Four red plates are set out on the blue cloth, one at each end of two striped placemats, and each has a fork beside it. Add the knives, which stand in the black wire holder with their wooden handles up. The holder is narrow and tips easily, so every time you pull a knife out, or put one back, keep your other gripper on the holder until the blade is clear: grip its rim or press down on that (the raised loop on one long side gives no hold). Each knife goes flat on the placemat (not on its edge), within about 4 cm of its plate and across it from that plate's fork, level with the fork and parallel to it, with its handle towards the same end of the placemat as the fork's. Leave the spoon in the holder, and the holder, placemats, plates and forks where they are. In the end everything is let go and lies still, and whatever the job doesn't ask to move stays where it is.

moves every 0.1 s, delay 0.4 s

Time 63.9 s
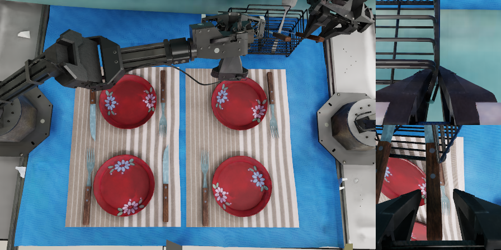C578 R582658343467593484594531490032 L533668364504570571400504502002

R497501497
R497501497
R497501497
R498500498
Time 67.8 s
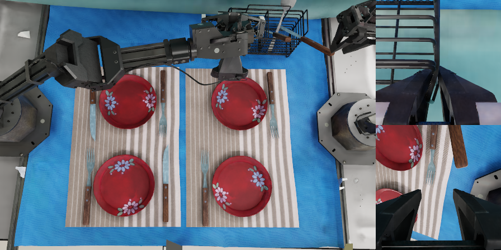C578 R588641328470595490594531516032 L533668364504570571400503503002

R501506514501494499500
R501502510502497500500
R501501508502498500500
R500502508502498500500
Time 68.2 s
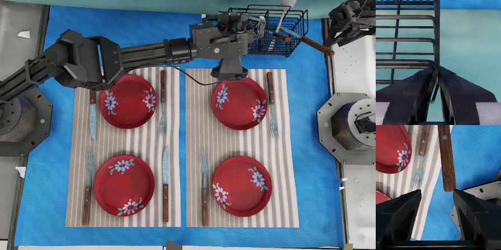C578 R588646333474596487592529526032 L533668364504570571400503503002

R500504508501497500500
R500504508501497500500
R500504507501497500500
R500502506
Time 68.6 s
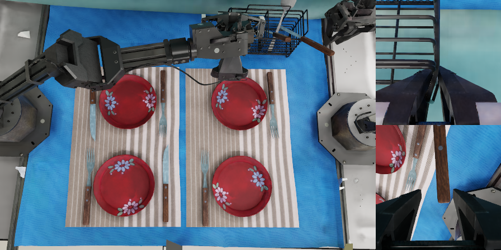C578 R588648336476596485591528531032 L533668364504570571400503503002

R500499504
R500498503
R500497503
R500497503
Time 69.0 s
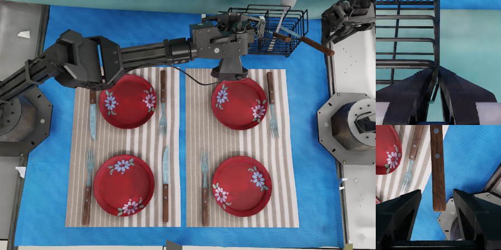C578 R588650337477596484590527534032 L533668364504570571400503503002

R500497503
R500497502
R500498502
R501498502
R501499501
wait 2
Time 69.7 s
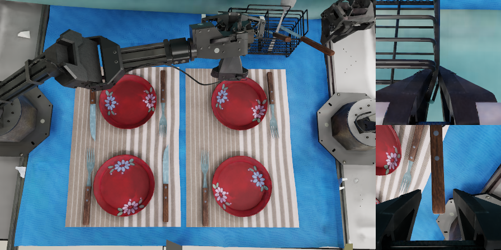C578 R588650338477596484590527535032 L533668364504570571400503503002

hold
hold
hold
R498509498501499500500
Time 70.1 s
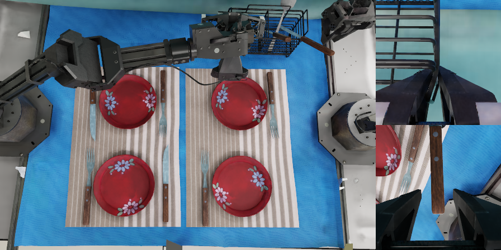C578 R588650338477596485590527535032 L533668364504570571400503503002

R497516497
R497517495
R496516493
R496516493
R496516493
R497513494
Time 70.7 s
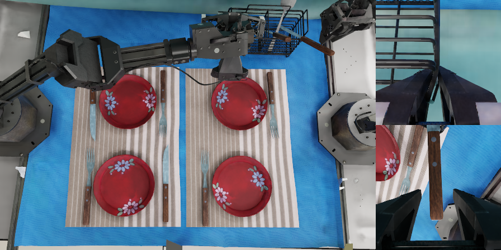C578 R588652339476596487590527535032 L533668364504570571400503503002

R497513494
R497513494
R497513493
R498511493
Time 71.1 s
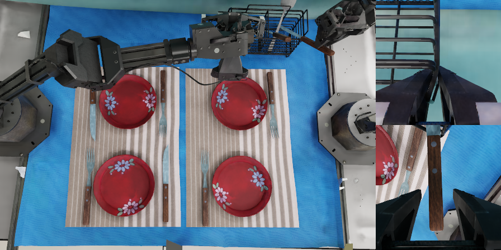C578 R587656338476596488590527535032 L533668364504570571400503503002

R498509494
R499508494
R499507494
R499507494
